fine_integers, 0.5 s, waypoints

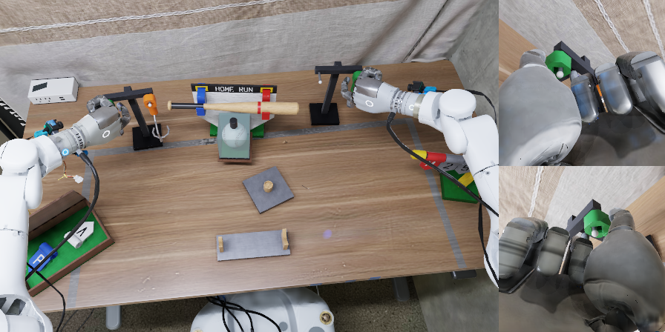R 771 -317 225, 97 -11 -22, -11 -99 -1, 45, tips -53 -133 241, -49 -187 241, -21 -138 141, 0 -139 138, 20 -145 131. L 759 356 229, 97 13 -22, 14 -99 2, 46, tips -56 133 237, -54 189 237, -21 140 139, 0 142 135, 20 148 127. Camera 115 69 1030, 47 -6 -88, -13 -99 0
77126,-31704,22491,23989,-1495,19269,4496,-5336,-13269,24073,-4931,-18732,24078,-2061,-13773,14087,32,-13907,13789,2004,-14501,13069,75923,35566,22949,-23964,-1874,-19150,4617,-5580,13294,23658,-5371,18862,23674,-2055,13990,13945,25,14174,13546,1951,14776,12712

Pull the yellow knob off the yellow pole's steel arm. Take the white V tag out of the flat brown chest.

68665,-31264,23611,23632,-7186,19483,4891,-5336,-13269,24073,-4931,-18732,24078,-2061,-13774,14087,32,-13906,13790,2004,-14502,13069,64594,34788,21638,-22672,-8677,-19385,5768,-5741,12884,23692,-5560,19359,23707,-2057,13995,13939,25,14174,13545,1951,14777,12712
